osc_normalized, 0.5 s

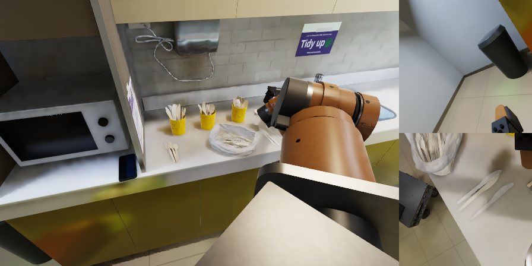R 440 -997 117, 14 24 -96, 30 92 27, 31, tips -97 -79 144, -89 -107 149, -67 -125 145, -37 -90 43, -19 -109 34. L 565 510 -243, 86 31 -41, 31 -95 -8, 151, tips -95 46 167, -183 208 115, -160 232 110, -37 90 43, -18 109 35. Base. Head -45 38. Camera 77 -41 689, 56 -55 -61, -71 -71 -1

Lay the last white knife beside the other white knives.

done
